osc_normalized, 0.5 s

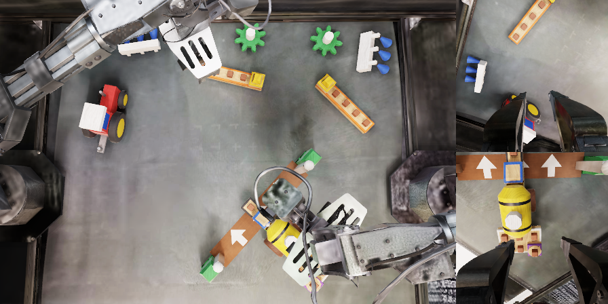R -69 -154 193, -1 -1 -100, 73 -68 0, 52. L 238 64 237, 1 -2 -100, -86 -50 0, 27. Camera -6 -8 861, 12 1 -99, 0 -100 -1

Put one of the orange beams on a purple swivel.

[0.333, -0.048, -0.003, -0.010, 0.006, -0.016, -0.64, 0.000, 0.000, 0.000, 0.000, 0.000, 0.000, 0.15]
